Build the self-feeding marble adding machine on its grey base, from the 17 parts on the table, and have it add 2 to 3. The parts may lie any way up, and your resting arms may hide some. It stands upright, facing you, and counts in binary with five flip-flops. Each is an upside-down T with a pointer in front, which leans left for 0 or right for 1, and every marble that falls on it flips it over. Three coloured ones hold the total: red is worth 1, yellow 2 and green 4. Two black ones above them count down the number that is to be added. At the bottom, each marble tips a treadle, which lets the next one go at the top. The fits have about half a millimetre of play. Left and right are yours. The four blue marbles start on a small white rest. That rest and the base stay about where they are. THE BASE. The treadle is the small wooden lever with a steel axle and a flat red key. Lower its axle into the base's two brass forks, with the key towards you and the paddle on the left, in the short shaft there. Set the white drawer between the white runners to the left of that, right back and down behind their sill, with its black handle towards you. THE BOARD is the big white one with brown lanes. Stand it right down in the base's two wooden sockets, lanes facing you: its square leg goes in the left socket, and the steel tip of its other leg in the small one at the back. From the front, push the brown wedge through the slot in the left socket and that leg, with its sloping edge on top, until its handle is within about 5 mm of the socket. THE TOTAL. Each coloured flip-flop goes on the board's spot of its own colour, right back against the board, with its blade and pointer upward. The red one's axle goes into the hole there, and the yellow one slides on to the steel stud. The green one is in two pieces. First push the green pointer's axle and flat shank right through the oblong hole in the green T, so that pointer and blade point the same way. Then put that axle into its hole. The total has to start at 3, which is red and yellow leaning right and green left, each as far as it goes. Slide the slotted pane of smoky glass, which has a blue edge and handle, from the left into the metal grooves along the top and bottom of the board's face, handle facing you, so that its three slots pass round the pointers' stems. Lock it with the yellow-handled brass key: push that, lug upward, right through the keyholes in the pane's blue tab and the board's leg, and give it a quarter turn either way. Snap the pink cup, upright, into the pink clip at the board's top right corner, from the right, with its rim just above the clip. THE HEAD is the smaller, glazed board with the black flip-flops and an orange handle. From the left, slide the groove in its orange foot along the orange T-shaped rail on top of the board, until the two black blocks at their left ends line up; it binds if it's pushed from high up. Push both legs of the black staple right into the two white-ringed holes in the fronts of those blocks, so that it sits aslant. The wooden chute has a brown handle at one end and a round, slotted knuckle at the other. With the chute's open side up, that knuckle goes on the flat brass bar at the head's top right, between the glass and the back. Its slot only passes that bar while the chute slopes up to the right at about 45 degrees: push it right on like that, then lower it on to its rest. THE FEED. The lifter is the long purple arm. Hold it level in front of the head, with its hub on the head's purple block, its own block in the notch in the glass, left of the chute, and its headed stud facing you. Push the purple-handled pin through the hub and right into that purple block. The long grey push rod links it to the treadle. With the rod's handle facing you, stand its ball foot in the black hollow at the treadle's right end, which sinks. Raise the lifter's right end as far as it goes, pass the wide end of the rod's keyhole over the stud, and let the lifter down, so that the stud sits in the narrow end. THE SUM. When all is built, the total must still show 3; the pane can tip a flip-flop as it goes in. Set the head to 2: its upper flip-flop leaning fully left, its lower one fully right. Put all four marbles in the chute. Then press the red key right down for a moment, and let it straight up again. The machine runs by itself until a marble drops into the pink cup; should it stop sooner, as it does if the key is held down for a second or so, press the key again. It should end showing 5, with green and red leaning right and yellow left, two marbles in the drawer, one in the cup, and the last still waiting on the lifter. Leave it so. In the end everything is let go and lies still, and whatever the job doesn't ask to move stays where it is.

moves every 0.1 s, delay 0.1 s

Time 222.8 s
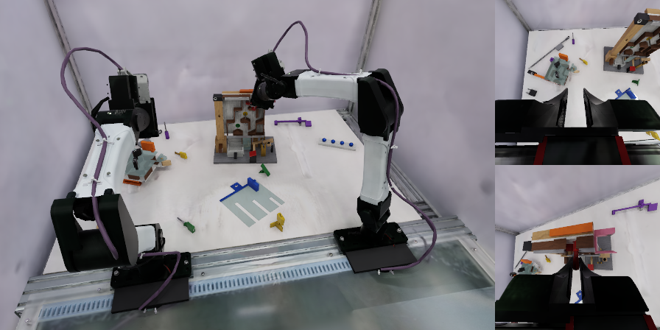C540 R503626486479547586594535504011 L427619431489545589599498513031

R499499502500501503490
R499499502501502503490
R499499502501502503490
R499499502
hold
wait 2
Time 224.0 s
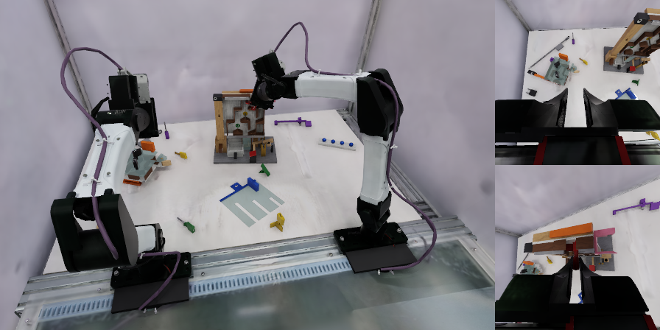C540 R503626487479546586593537503011 L427619431489545589599498513031

hold
R502496500500500504490
R502492499500499508490
R501494498500499510490
R501496498499498511490
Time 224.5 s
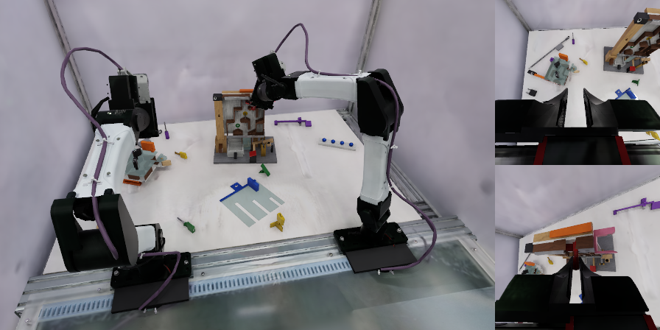C540 R503626487479545587592540502011 L427619431489545589599498513031

R501497499499498512490
R501499499498498512490
R500499499498498509490
R500499499498499507490
R500499499498499505490
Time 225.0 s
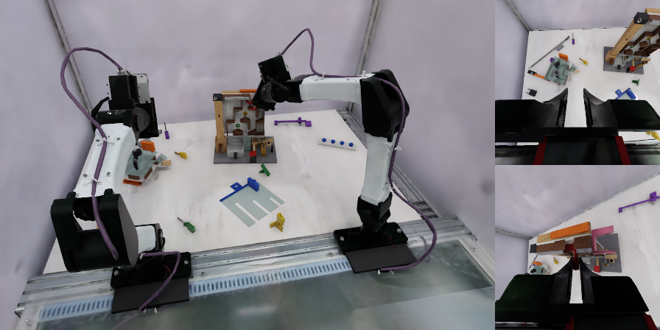C540 R503626487474542587588548503011 L427619431489545589599498513031

R500499499498499505490
R500499499498499505490
R500499499498499505529
R500499499498499505529
R500500498498499504526
R500503495497498500500
R499503493498498498500
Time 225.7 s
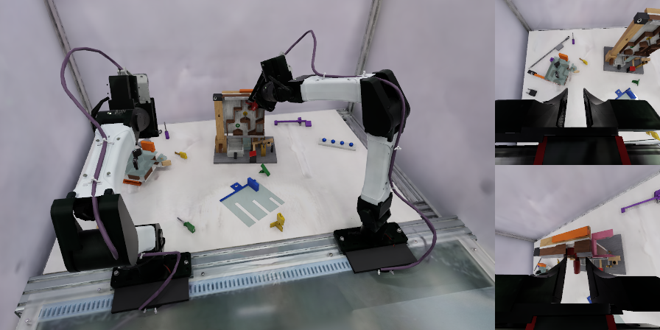C540 R503625489473540587585553502038 L427619431489545589599498513031

R500503493498498498500
R501503494498498498500
R504504489497499496500
R507504484496500494500
R511497480497501494500
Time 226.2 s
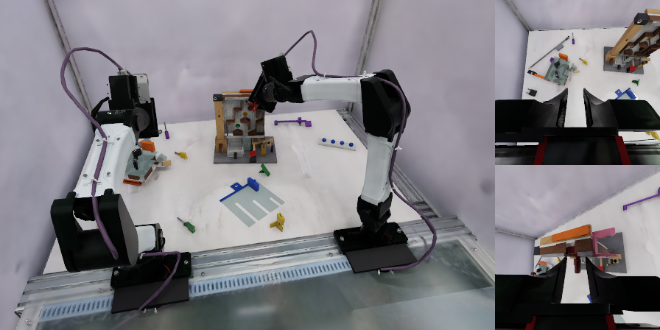C540 R503626487471543586585553502039 L427619431489545589599498513031

R512491477499502495500
R513485480501501498500
R513481485502502500500
R511487492
R507496497
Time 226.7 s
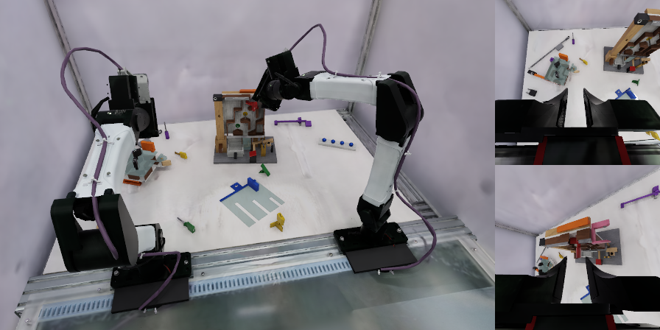C540 R506619480469542585584554504039 L427619431489545589599498513031

R505504499499502497500
R504508500499502497500
R504507500499502497500
R504507501499502497500
R503504501499502497500
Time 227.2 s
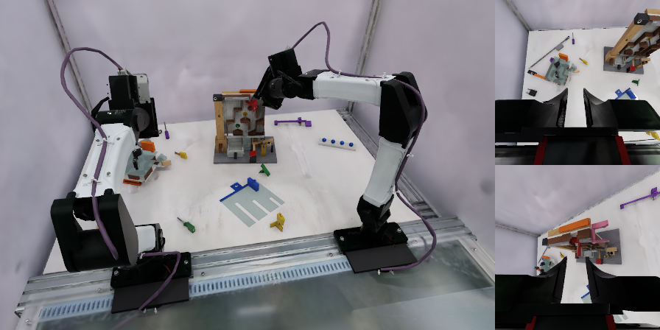C540 R507618479469542586584554504039 L427619431489545589599498513031

R503503501500502498500
R502502502
hold
hold
hold
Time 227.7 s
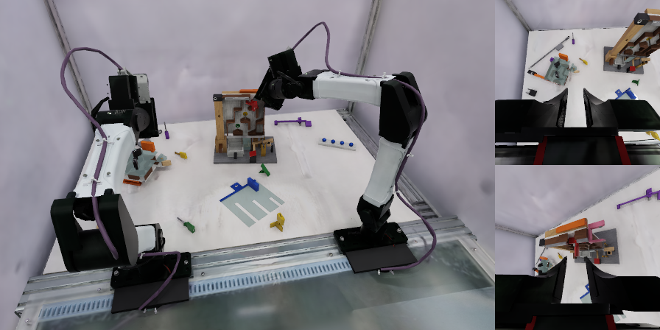C540 R508619480472542586585552502039 L427619431489545589599498513031

R498501500
R498501500
R498501500
R498501500
R498501501
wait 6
